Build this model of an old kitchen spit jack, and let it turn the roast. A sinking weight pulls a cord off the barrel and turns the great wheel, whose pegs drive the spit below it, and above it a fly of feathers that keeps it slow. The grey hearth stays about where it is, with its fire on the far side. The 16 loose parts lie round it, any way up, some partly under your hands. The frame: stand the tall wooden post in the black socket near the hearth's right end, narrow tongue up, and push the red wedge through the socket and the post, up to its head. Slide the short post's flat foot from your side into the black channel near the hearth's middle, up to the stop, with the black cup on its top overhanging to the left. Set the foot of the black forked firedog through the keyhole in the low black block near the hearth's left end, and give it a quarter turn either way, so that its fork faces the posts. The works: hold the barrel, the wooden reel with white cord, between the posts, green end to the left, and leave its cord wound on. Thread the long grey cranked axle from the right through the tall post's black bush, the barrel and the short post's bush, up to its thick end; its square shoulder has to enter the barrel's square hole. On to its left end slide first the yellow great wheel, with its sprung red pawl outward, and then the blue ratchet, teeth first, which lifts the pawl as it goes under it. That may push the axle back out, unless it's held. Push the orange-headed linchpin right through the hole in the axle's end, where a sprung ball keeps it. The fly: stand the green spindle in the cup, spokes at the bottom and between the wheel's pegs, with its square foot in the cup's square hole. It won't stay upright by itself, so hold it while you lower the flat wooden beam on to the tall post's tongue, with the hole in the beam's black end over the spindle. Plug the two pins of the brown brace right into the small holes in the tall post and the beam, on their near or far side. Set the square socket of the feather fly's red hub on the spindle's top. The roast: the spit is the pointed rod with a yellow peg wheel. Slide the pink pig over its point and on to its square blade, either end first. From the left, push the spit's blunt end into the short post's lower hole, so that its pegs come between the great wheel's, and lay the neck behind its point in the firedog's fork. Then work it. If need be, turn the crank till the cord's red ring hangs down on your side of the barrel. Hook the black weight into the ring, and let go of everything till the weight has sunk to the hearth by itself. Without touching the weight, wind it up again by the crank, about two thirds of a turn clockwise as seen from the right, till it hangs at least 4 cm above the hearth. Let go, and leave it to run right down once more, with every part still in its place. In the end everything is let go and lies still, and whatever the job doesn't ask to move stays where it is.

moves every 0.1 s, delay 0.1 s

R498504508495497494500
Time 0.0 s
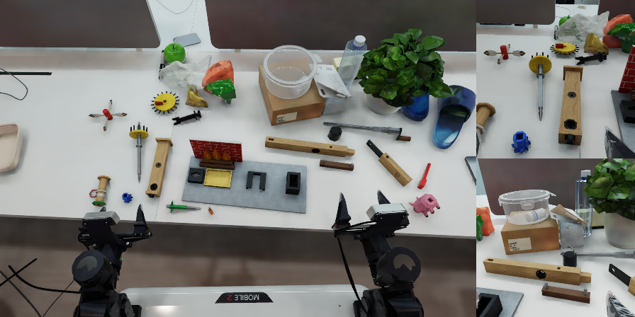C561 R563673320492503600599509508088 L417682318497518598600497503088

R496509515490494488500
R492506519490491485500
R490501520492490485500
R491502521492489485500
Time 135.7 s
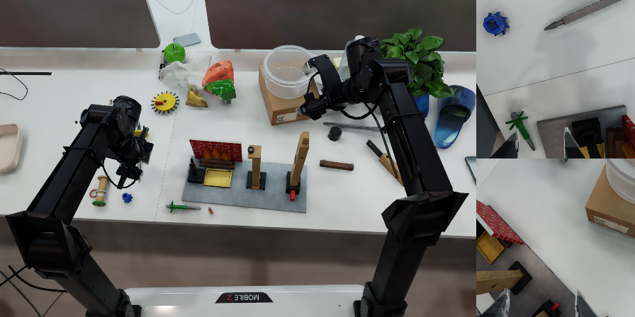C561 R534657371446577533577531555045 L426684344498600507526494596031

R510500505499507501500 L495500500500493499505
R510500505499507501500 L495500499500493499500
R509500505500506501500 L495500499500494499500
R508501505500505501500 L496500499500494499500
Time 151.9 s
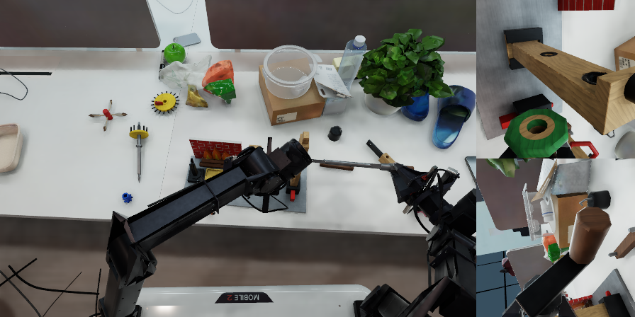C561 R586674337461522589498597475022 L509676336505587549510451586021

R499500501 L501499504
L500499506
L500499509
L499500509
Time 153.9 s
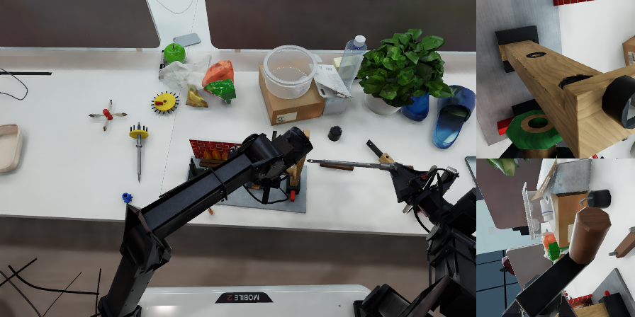C561 R586674337460522589498597475022 L511679341505590543518457588021

L499498502
L499498498
L498498493501498500490
L496496490503494503490
L495492489505491505490
L493491490505489506490
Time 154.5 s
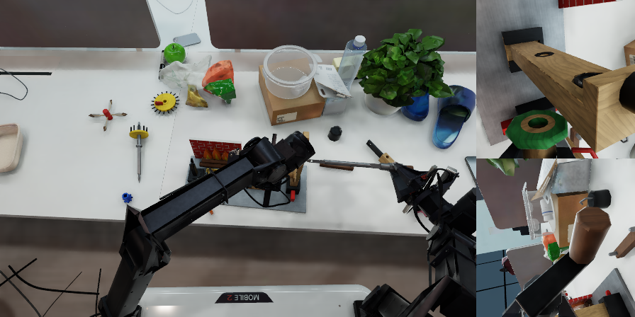C561 R586674337460522589498597475022 L510678338502589545515456588021

L492495492504489507490
L492498493503490507490
L494499495502494505490
L495500501501497503490
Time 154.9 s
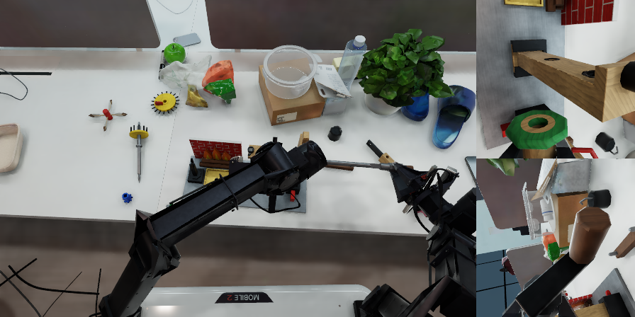C561 R586674337460522589498597475022 L509676336492587548509452588021

L496500506
L497500509
L497500507
L497501503
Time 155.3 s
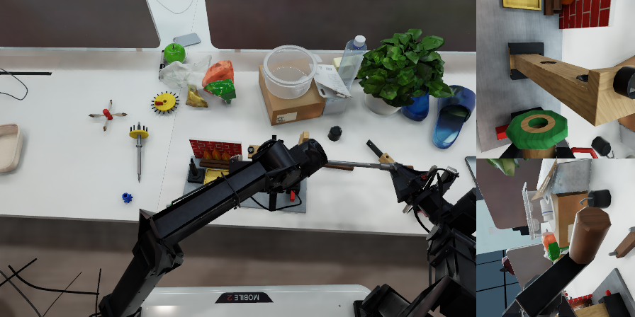C561 R586674337460522589498597475022 L509675337490587549507452587021

L497501501
L498501500
L498501500
L498501500
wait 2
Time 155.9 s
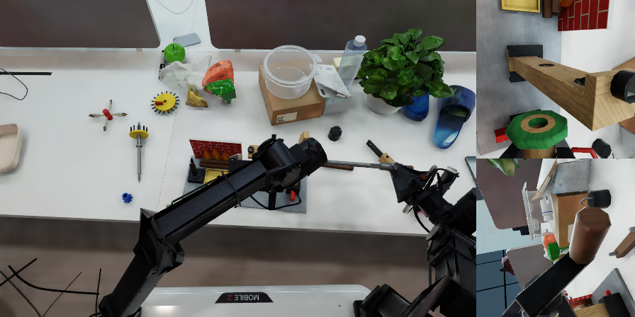C561 R586674337460522589498597475022 L508675338489587549507452587021

hold
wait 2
L500500502
L500500503
L500500505499500500490
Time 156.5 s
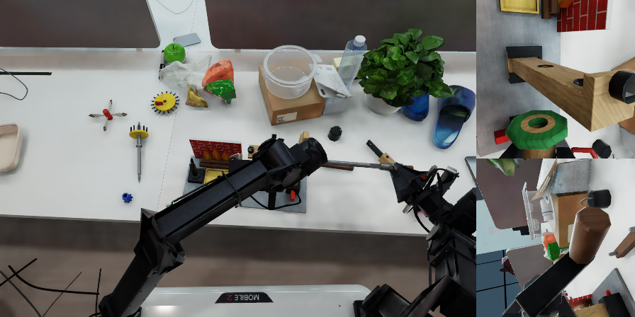C561 R586674337460522589498597475022 L508675338489587549508452587021

L499500506
L499501505
L500501504
L500501504
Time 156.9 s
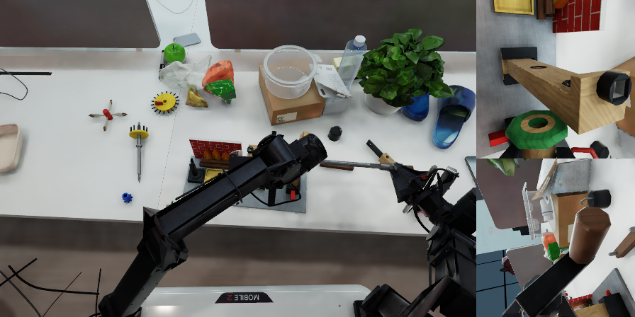C561 R586674337460522589498597475022 L508675340488586549508452587021

L500501505
L500501505
L501501506
L501501506
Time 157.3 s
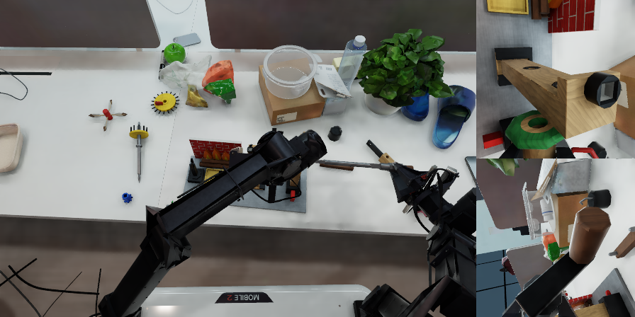C561 R586674337460522589498597475022 L509675342488586549508452587021

L500502507
L500502505
L500501505
L501501505
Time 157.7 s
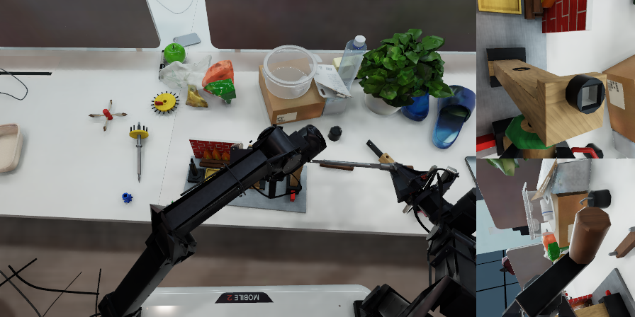C561 R586674337460522589498597475022 L509675345488586549508452587021

L501501505
L500502505
L500502506
L500501505
